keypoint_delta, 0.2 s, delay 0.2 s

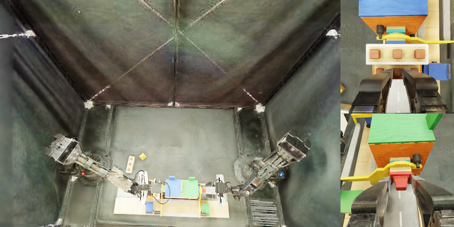R 176 1126 97, -87 49 3, 4 0 100, 31. L -103 1128 105, 40 91 2, -4 3 -100, 13. Camera 1240, 0 90 44, 100 0 0

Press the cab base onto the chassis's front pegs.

R503505503504506533503506472 L504495506497499497496503470
